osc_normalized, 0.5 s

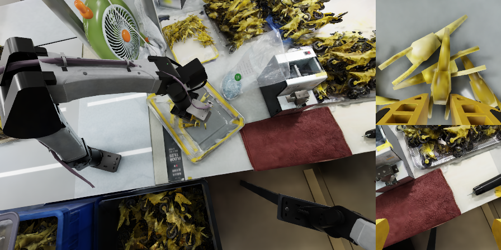R 280 -443 303, 47 -1 -88, 0 -100 1, 94. L 252 65 20, -10 -30 -95, -96 27 2, 18. Camera 78 2 540, 24 13 -96, 23 -97 -7

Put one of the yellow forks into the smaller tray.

[0.000, 0.000, 0.000, 0.000, 0.000, 0.000, -1.00, 0.289, 0.019, 0.273, -0.096, -0.096, 0.373, 1.00]
